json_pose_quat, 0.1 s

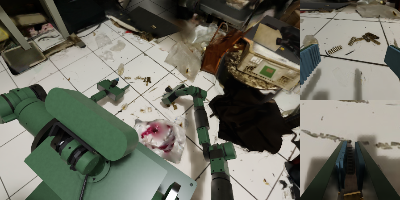R 578 131 22, 11 56 -82, 98 -19 0, 10. L 464 395 92, 92 -1 -39, -1 -100 -2, 86. Camera 8 -137 974, 43 30 -85, 57 -82 0
{"right": {"position": [0.578, 0.131, 0.022], "rotation": [0.193, -0.736, -0.606, -0.231], "gripper": 0.010}, "left": {"position": [0.464, 0.395, 0.092], "rotation": [0.004, -0.832, 0.011, -0.554], "gripper": 0.086}}

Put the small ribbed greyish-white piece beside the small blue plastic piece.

{"right": {"position": [0.579, 0.130, 0.028], "rotation": [0.190, -0.737, -0.606, -0.230], "gripper": 0.008}}
